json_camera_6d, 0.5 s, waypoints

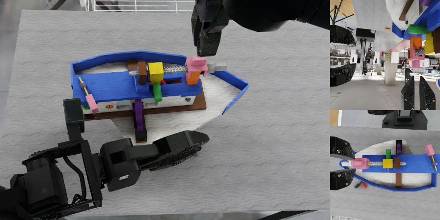R 61 -110 608, -7 39 92, -17 -91 38, 19. L 58 57 593, 92 -21 33, 21 -46 -86, 36. Camera 867, 8 -40 -91
{"right": {"position": [0.061, -0.110, 0.608], "rotation": [-0.982, 0.131, -0.136, -0.174, -0.910, 0.377], "gripper": 0.019}, "left": {"position": [0.058, 0.057, 0.593], "rotation": [-0.333, -0.861, 0.384, 0.209, -0.465, -0.860], "gripper": 0.036}}

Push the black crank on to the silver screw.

{"right": {"position": [0.090, -0.199, 0.597], "rotation": [-0.753, 0.623, -0.213, -0.654, -0.745, 0.132], "gripper": 0.072}, "left": {"position": [0.058, 0.057, 0.593], "rotation": [-0.332, -0.861, 0.384, 0.208, -0.464, -0.861], "gripper": 0.036}}
